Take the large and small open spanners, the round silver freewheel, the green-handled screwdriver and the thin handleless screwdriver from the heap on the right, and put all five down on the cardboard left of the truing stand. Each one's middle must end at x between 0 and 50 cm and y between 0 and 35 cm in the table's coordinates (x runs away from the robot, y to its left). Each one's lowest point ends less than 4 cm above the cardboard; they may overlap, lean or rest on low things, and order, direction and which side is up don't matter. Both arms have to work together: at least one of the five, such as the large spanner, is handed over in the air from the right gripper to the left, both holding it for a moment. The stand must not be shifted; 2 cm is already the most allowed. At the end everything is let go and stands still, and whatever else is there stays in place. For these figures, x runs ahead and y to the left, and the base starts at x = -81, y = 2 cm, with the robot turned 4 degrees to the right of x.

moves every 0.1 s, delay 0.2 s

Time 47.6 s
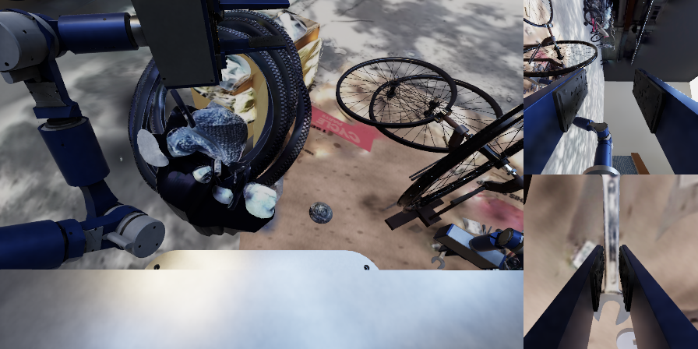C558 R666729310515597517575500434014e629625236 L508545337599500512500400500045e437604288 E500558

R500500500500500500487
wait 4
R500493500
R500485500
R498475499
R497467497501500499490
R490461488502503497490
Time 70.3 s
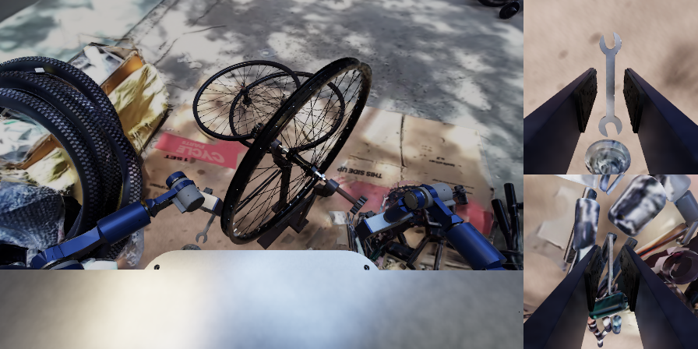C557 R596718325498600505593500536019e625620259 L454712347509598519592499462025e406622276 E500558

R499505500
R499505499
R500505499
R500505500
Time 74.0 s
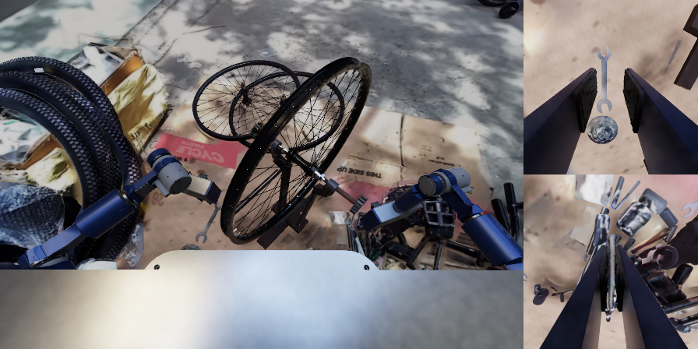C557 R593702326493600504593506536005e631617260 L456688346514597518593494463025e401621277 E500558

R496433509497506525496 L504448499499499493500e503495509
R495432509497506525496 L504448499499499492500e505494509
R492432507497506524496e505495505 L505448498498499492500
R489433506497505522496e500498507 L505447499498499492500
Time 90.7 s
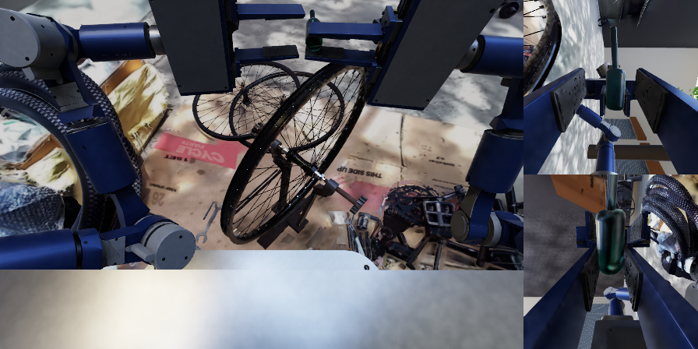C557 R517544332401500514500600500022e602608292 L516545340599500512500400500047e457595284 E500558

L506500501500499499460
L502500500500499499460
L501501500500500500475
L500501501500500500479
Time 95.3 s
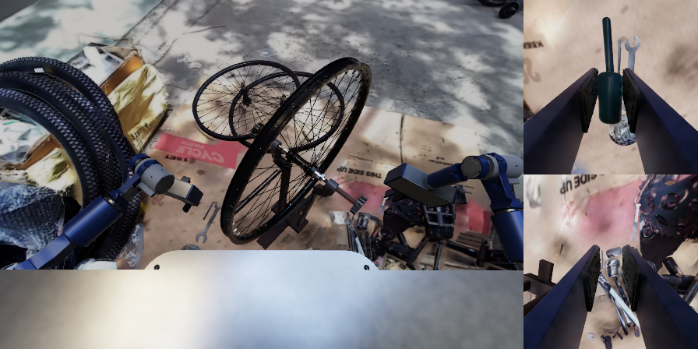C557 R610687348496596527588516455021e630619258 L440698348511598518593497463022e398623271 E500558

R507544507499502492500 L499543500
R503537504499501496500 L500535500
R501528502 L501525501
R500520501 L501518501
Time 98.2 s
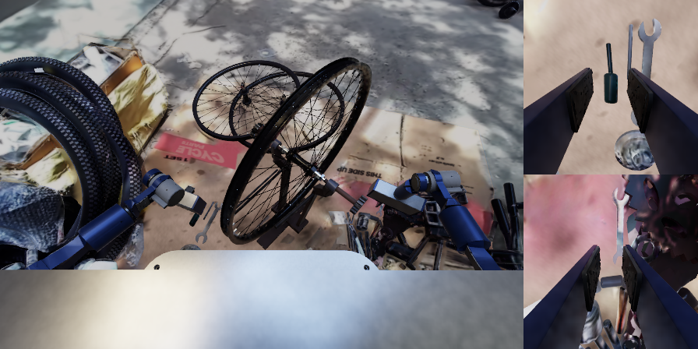C557 R616717354514596524587500450021e616621267 L439711348508598519592500462033e401624270 E500558

R499519500
R499515501
R500508500
hold
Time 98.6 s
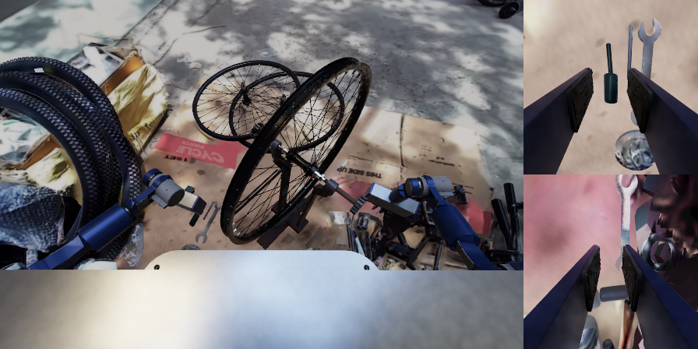C557 R616724355514596524587500450021e612621270 L439711348508598519592500462033e401624270 E500558

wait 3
R500501500
R498503501
R496504501
R493503502
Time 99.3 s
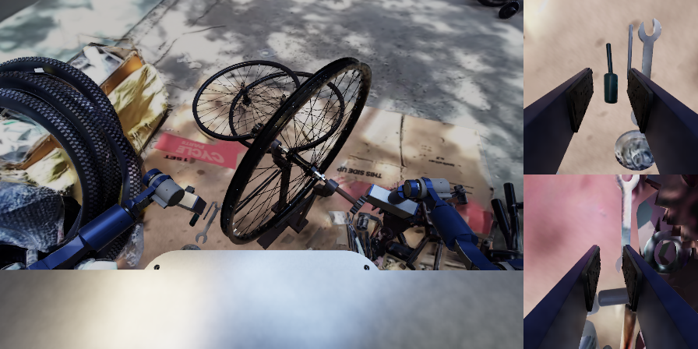C557 R616726355514596524587500450021e612620271 L439711348508598519592500462033e401624270 E500558

R492502503
R491502503
R492502502
R493501502
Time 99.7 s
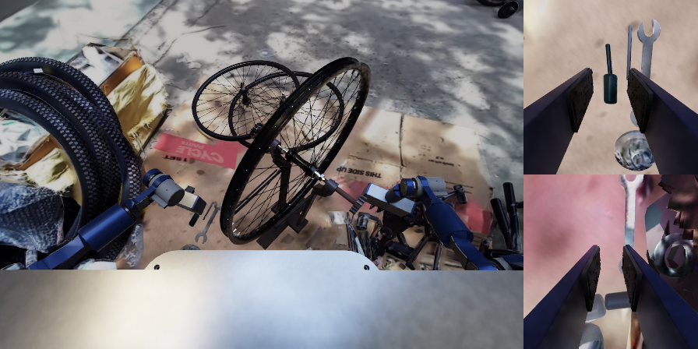C557 R614726356514596524587500450021e610620273 L439711348508598519592500462033e401624270 E500558

R495501501
R495501500
R495500500
R494501501
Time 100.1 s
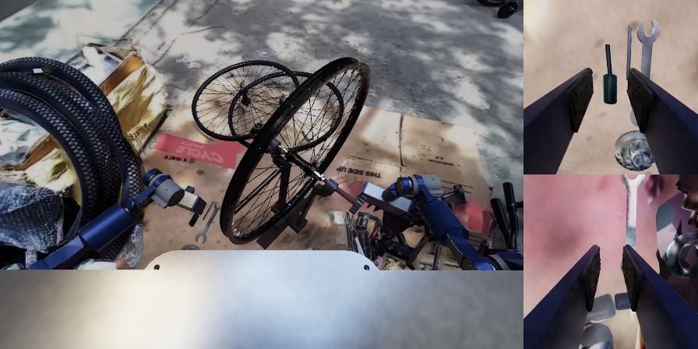C557 R612726358514596525587500450021e608620274 L439711348508598519592500462033e401624270 E500558

R494502501
R497501500
hold
R499501499
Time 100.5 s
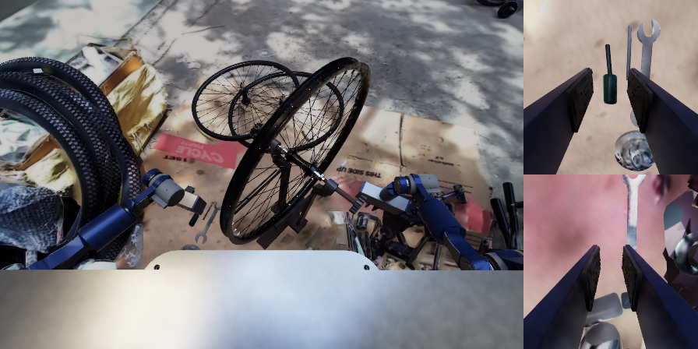C557 R610726358514596525587500450021e607619275 L439711348508598519592500462033e401624270 E500558

R499502499
R500500500
hold
hold
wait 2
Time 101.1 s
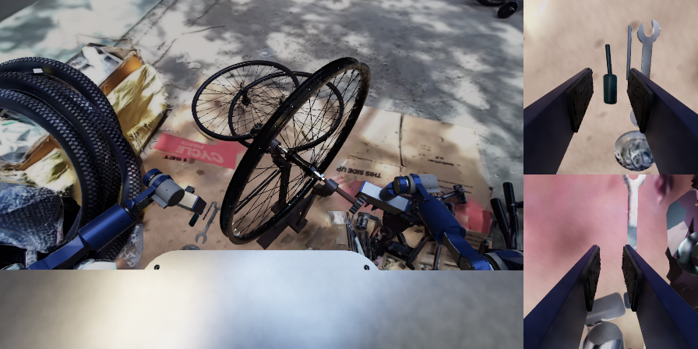C557 R610726358514596525587500450021e607619275 L439711348508598519592500462033e401624270 E500558

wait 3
R503496501
R506492502
R514494504
R522498505
R519499505
R514499505
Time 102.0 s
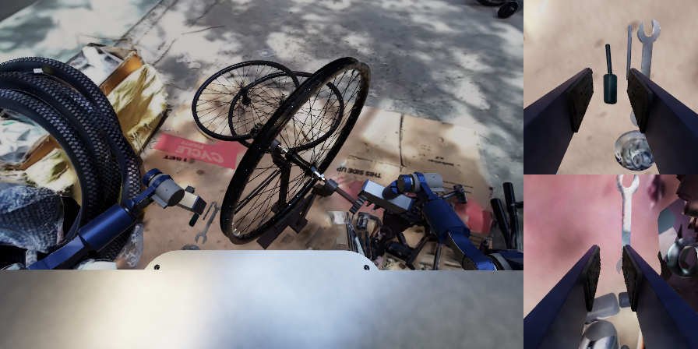C557 R613725358513596524587501450021e609619275 L439711348508598519592500462033e401624270 E500558

R507500502
R502500501
hold
hold
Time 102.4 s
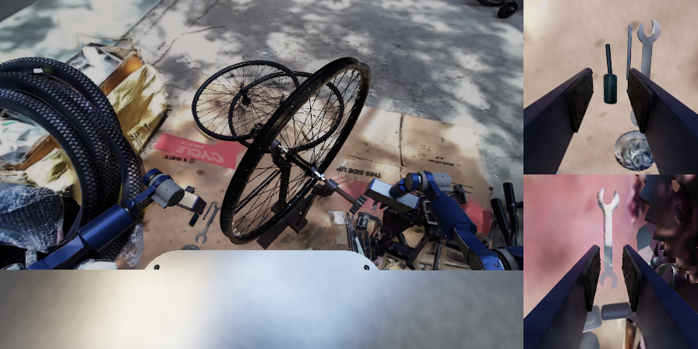C557 R618724359513596524587500450021e611618276 L439711348508598519592500462033e401624270 E500558

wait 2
R499502501500499499500
R498503502
R499503502
R499503501501499500500
R500504501
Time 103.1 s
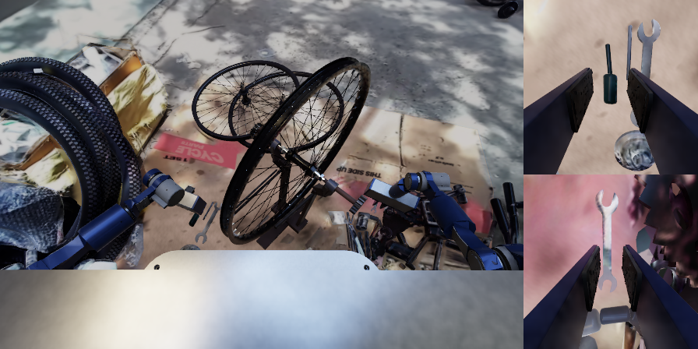C557 R618725360514596524587499450021e610617277 L439711348508598519592500462033e401624270 E500558

R500504500
R500502500
R500502500
R500502500
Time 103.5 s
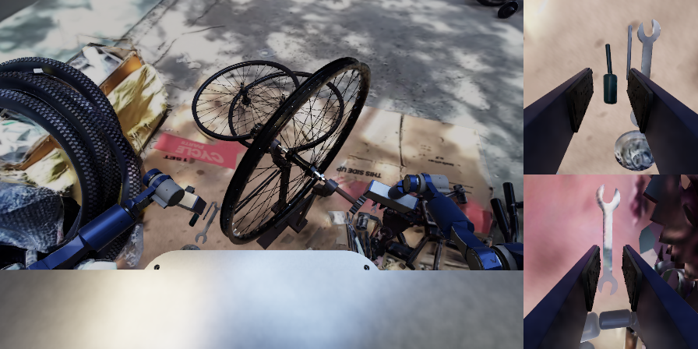C557 R618727360514596524587500451021e610617278 L439711348508598519592500462033e401624270 E500558

R500502500
R500502500
R500502500
R500500500
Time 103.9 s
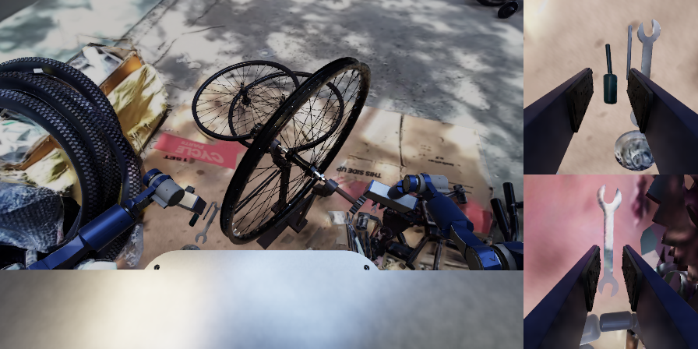C557 R618727360514596525588500452020e609617278 L439711348508598519592500462033e401624270 E500558

hold
hold
hold
R500501500500500500480
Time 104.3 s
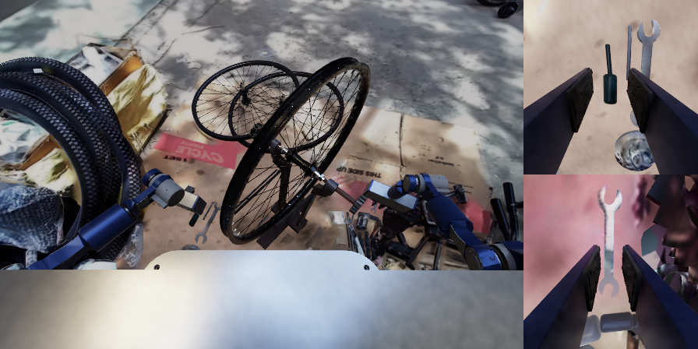C557 R618727361514596525587500452020e609617279 L439711348508598519592500462033e401624270 E500558

R500501500500500500480
R500500500500500500491
R500500499500500500491
R500501499500500500491
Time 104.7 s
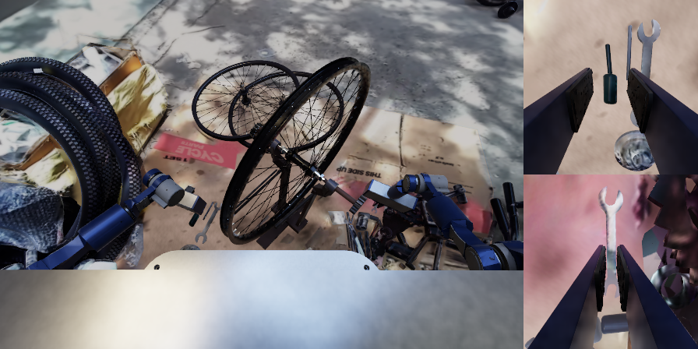C557 R618727361514596525587500451009e609617279 L439711348508598519592500462033e401624270 E500558

hold
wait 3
R500492500 L500492500
R500484500 L500483500
R501474501 L501475499500499498500
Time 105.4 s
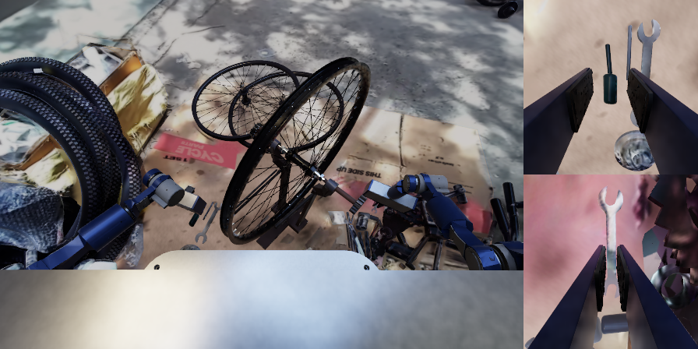C557 R617726361514596525587500451009e610617278 L439710348508598519592500462033e401624270 E500558

R501467500 L502471499
R497456496501499502491 L504465499499499497500
R494449493501498505491 L506460498499499496500
R487446485503497511492 L508455499499499494500
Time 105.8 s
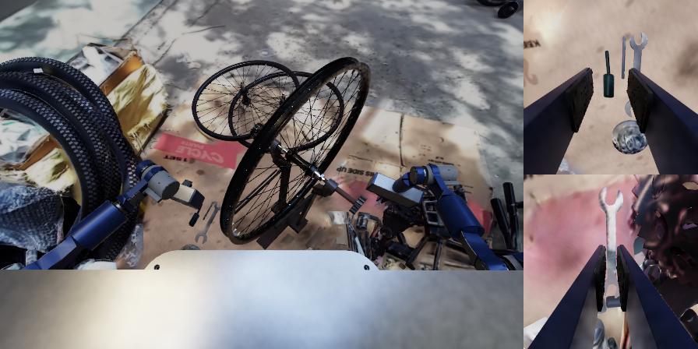C557 R617714361513596526588501452009e615619272 L440699348510598519593498463033e400624270 E500558

R480443479505497516491 L511451498499499493500
R477444474505496518491 L512449498499499493500
R475444474506495519491 L512450498498499493500
R475445473506495519491e518501467 L512449498498499493500
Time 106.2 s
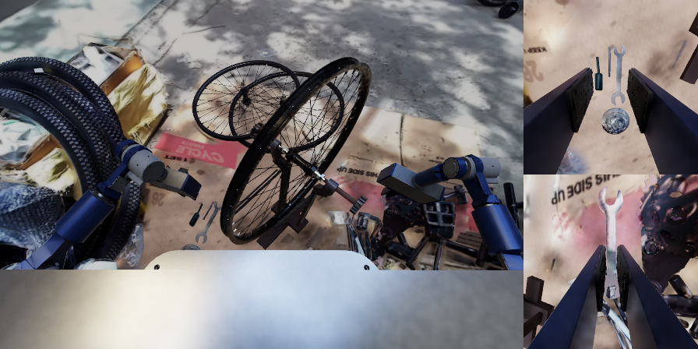C557 R609690354494595531588520456009e627620260 L444679347518597517593489464033e399622272 E500558

R475445473505496519492e512501470 L514448498498499492500
R474444475505496519492 L514448498499499492500
R474443476506496519492 L513448499499499493500
R473442479505496517492 L513449499498499493500
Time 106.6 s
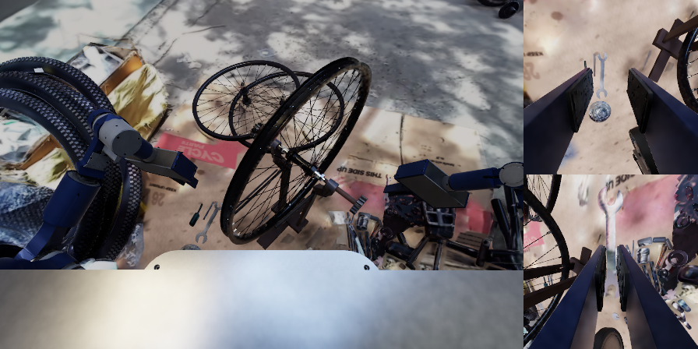C557 R598666343465586537580548465009e635619247 L449658346528595515592478466033e401619279 E500558

R472442482505496516492 L514448498498499492500
R472440487505497514492 L514448498499499492500
R472440489504497513492 L514448498499499492500
R472439494504497512492 L515448498498499491500
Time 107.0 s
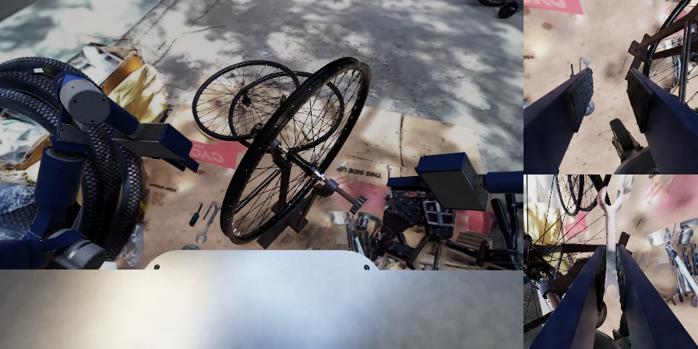C557 R586641335443571541567569473009e637619242 L454636345538592513589467469033e406613287 E500558

R472438496504497511492 L517449498498499490500
R472438496504497510492 L519450497497499487500e524481516
R471438496504498510492 L521450497497498486500e525481513
R471438496504498510492 L524451496497498484500
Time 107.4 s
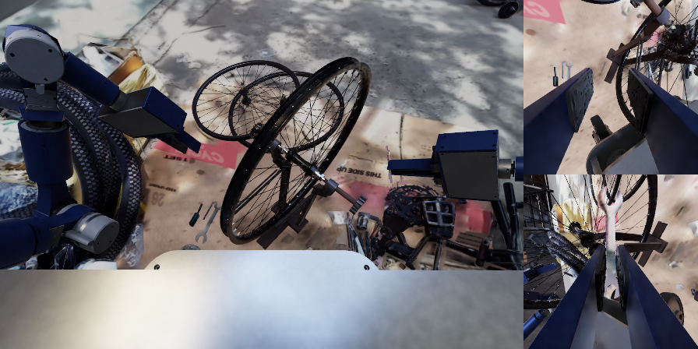C557 R574615331430558541555581479009e637618249 L461614344551586511584454472033e413605295 E500558

R472438496504497510492 L525451496496498482500
R472438496504497510492 L527452496495497480500
R471438496504497511492 L529454495495497479500
R469439496504497511492 L530454495495497478500
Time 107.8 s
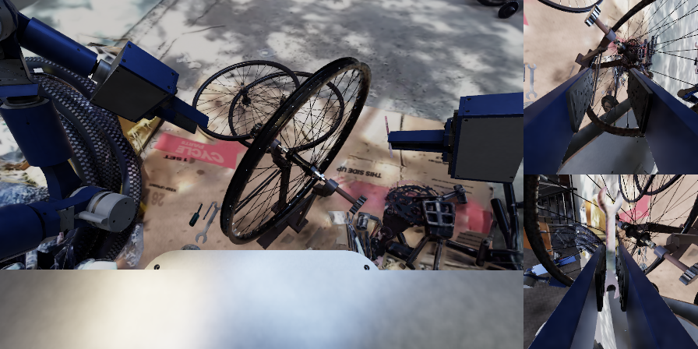C557 R562588330421545541542589485009e636614263 L471593343570571509571433479033e423598299 E500558

R468439496504497511492 L530454496495497477500
R462444500505497512492 L530454495495497477500
R456449503505497512492 L530454495495497478500
R452460506504497512492 L532456496495497478500
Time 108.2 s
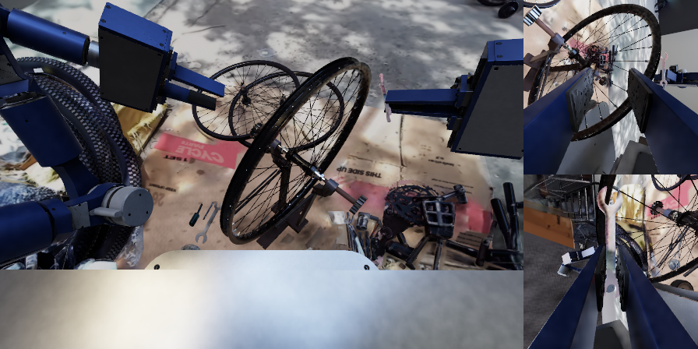C557 R549563328413528540527596491009e631608279 L484573341589545508546412488033e434595298 E500558

R450468508504497512492 L533458496495497479500
R455479508503498511492 L534464497495497482500
R461486508503498509492 L536469498496498485500
R470492506502498507492 L535479500497499489500
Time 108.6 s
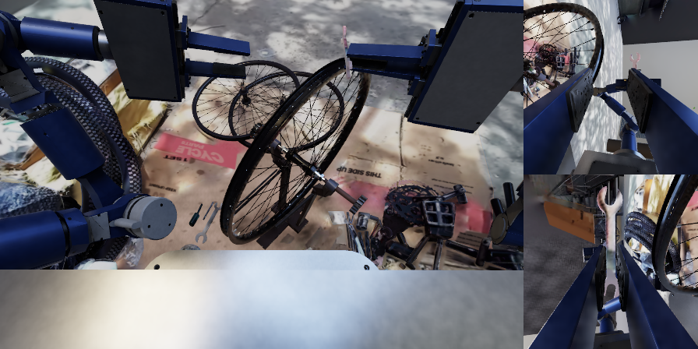C557 R531549331408512538512599496009e619607288 L496556339598519510519402495033e446594292 E500558

R477494505502499505492 L533486501498499492500
R488497503 L529492502499499495500
R497499500 L524496502
L518499502
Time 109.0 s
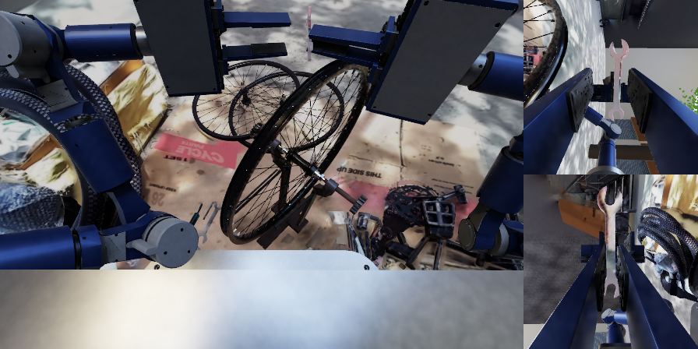C557 R517544334407501536501600500009e605611288 L512546340599501512501400500033e459593284 E500558

L514499501
L507500501500500500467e498504500
L502500500500500500467e495505501
L500501501500500500490
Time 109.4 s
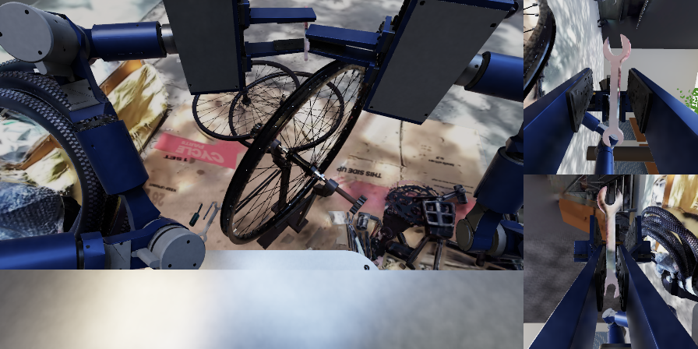C557 R517544333407501536501600500009e605611288 L518545340599500513500400500033e462592281 E500558

L500501500500500500491
L500501500500500500491
L500501500499500500491
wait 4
R500500500500500500522
R500500500500500500522
R500500500499500500509
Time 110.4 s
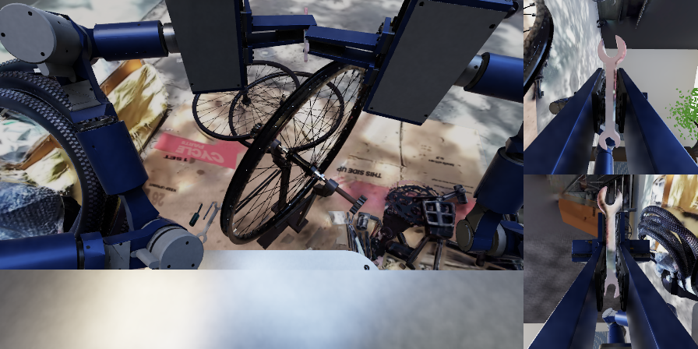C557 R517544333407501536501600500015e605611288 L519545340599500513499400500010e461593282 E500558

hold
hold
hold
R510502502500500500530 L488501498
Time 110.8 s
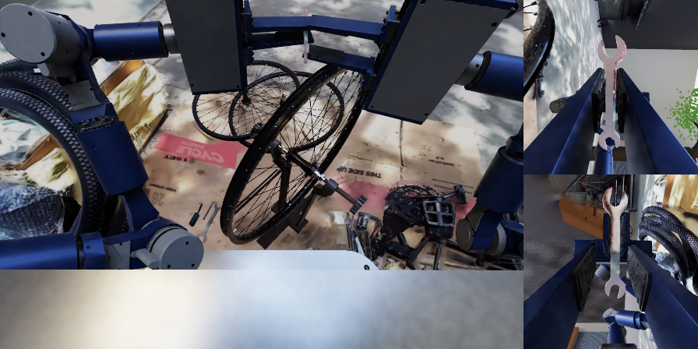C557 R517544333407500536501600500030e605611288 L519545340599500513500400501010e461593282 E500558

R519503505500500500530 L476502497
R528504507500500500509 L466509498502501504491
R534504507 L460515498503501508491
R534505508 L455528500504502514491
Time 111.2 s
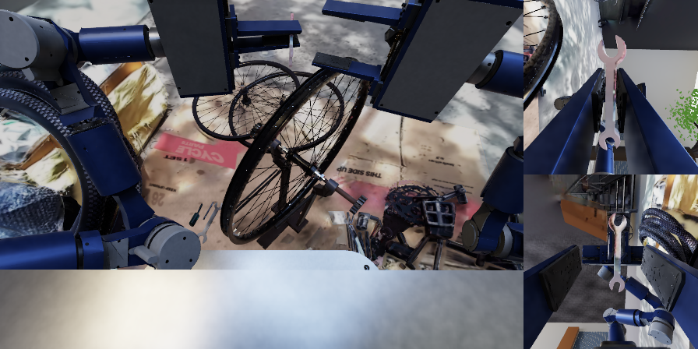C557 R522544335407500536500600501060e608611287 L512547340599501512501400501010e458594284 E500558

R531505507 L453539501505503519491
R525504505 L455548504506503524491
R519503504 L459554506507504528491
R510501503 L461557506507504529491
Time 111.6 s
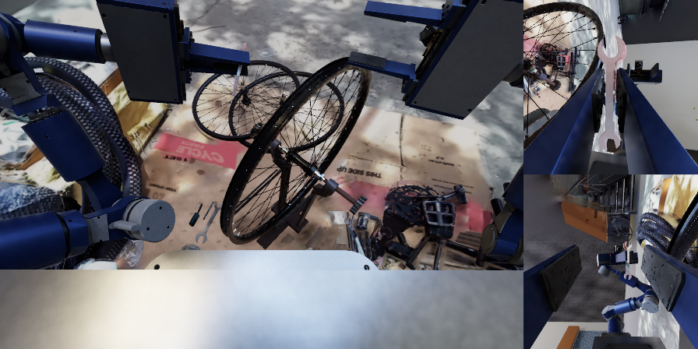C557 R536545338407500536500600501060e616611284 L494560339597523510524403494010e443596293 E500558

R502501501 L461558506507504528491
L461559507506504528491
L462559507506504528491
L465560506506504525491
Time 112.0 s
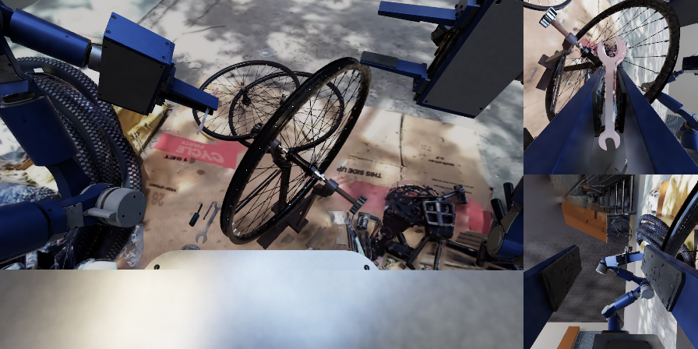C557 R539546339407500536500600501060e618611284 L477584341580560508560422481010e427597299 E500558

L467561506505503522491
L470562507504502519491
L472563507503502516491
L475565507502501513491
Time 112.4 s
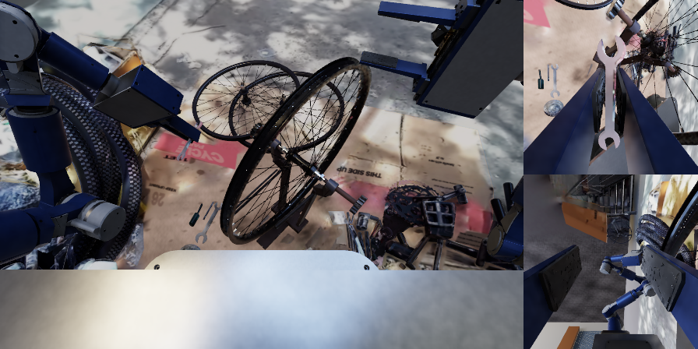C557 R539546339407500536500600501060e618611284 L463609344554583510582450471010e415603297 E500558

L477565507502501511491
L478565506502501510491
L479566506502501510491
L479566506502501510491
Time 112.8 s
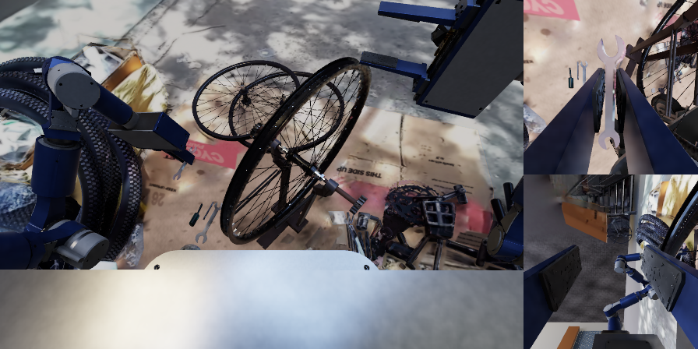C557 R539546339407500536500600501060e618611284 L453636348538592513589467467010e406612288 E500558

L478565506502501509491
L478565506502502509491
L479565506502502510491
L480565506502501509491
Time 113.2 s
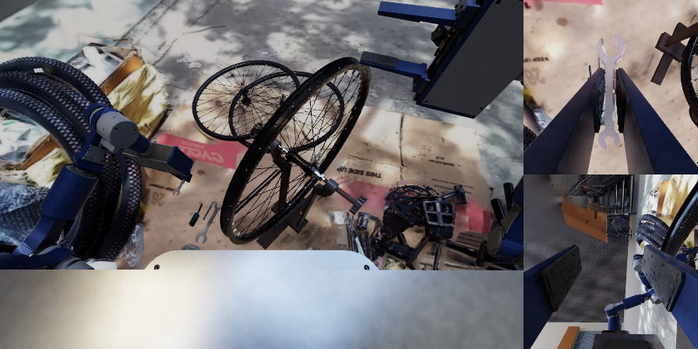C557 R539546339407500536500600501060e618611284 L444664351526595515592481465010e400619279 E500558

L481565506502501508491
L485565505501501507491
L488565504501501506491
L493559502501500504491
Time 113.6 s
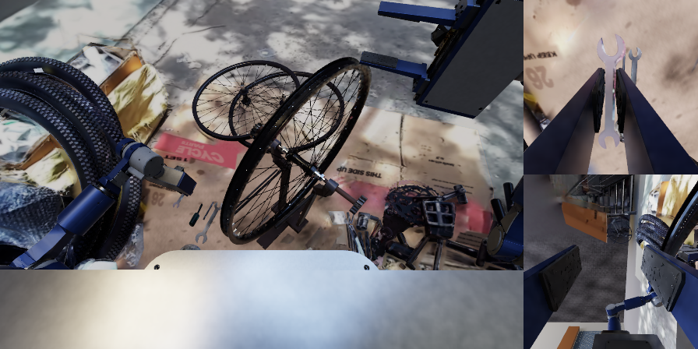C557 R539546339407500536500600501060e618611284 L436692354513598518593494463010e398621274 E500558

L495554501
L498544501
L500535502
L501525502
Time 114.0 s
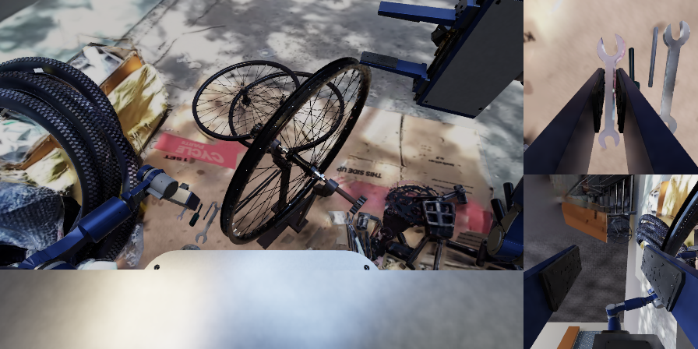C557 R539546339407500536500600501060e618611284 L432717353508598518593499463010e402622274 E500558

L501518501
L501509501501501500514
L501502501500501501511
hold
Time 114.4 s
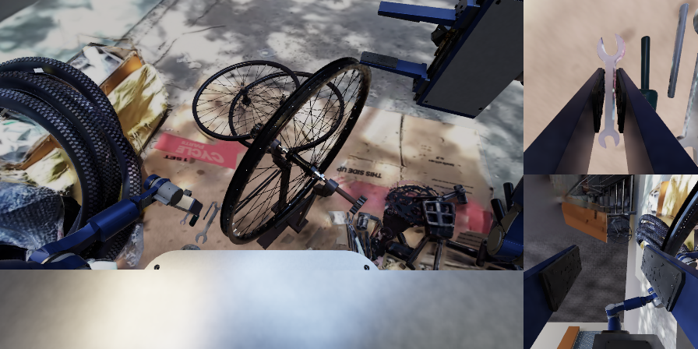C557 R539546339407500536500600501060e618611284 L432727354508598518593499463013e406620277 E500558

hold
hold
hold
hold
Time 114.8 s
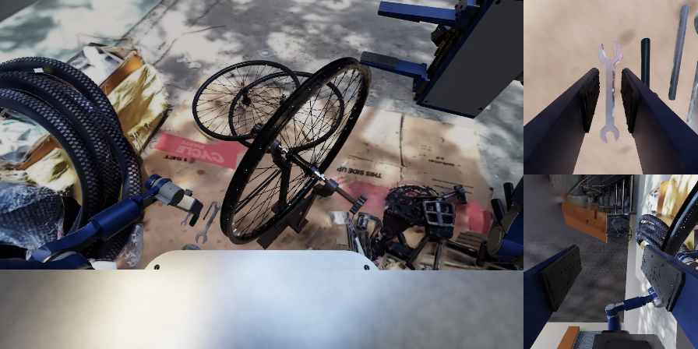C557 R539546339407500536500600501060e618611284 L432727354508598518593500462021e406620278 E500558

hold
L500491500
L500483500
L500473500
L499466499
L499463499500500500539
L499463499500500500539
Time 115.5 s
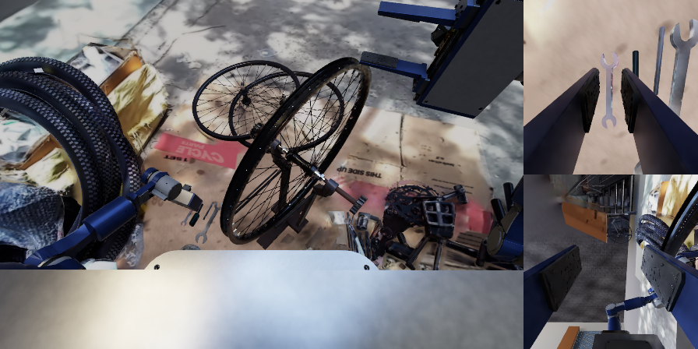C557 R539546339407500536500600501060e618611284 L433717355508598519592500462021e403621276 E500558

L499471499500500500517
L499478499
L499489499
L500498500
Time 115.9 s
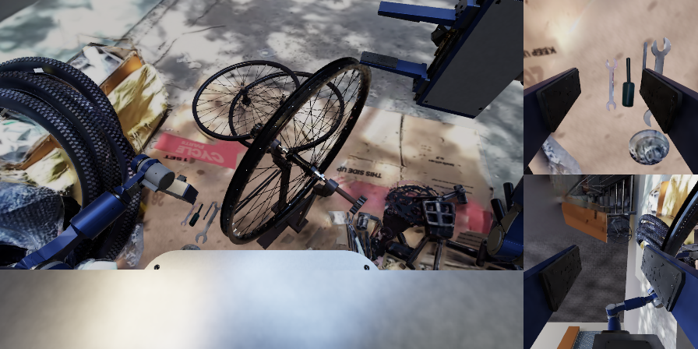C557 R539546339407500536500600501060e618611284 L432703355508598519592500462059e400622274 E500558

hold
hold
hold
hold
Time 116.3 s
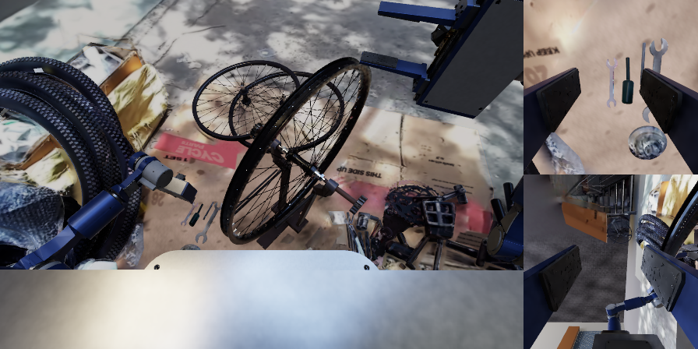C557 R539546339407500536500600501060e618611284 L432702355507598519592500462059e399622274 E500558

hold
hold
hold
hold
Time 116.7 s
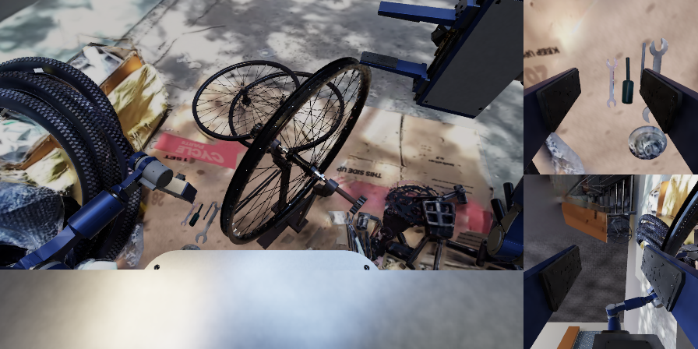C557 R539546339407500536500600501060e618611284 L432702355507598519592500462059e399622274 E500558

hold
hold
hold
hold
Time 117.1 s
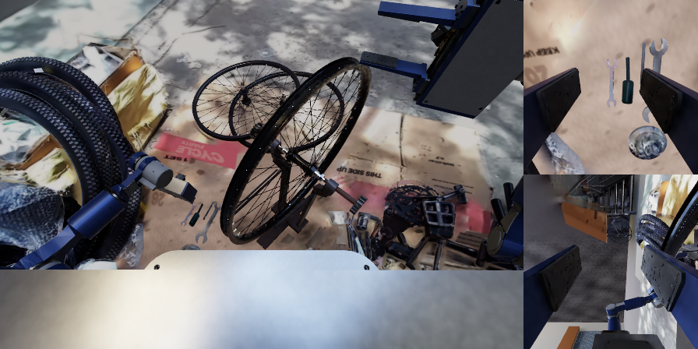C557 R539546339407500536500600501060e618611284 L432702355507598519592500462059e399622274 E500558

hold
hold
hold
hold
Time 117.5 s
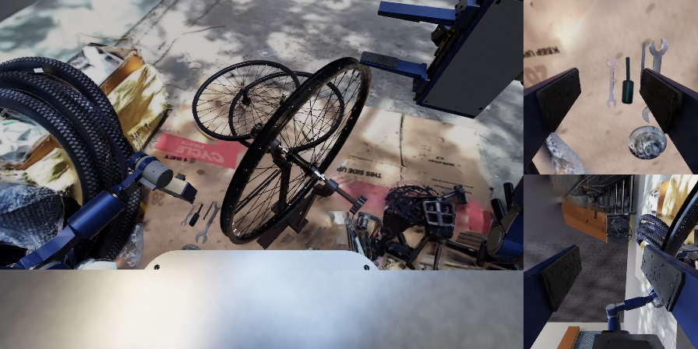C557 R539546339407500536500600501060e618611284 L432702355507598519592500462059e399622274 E500558

done
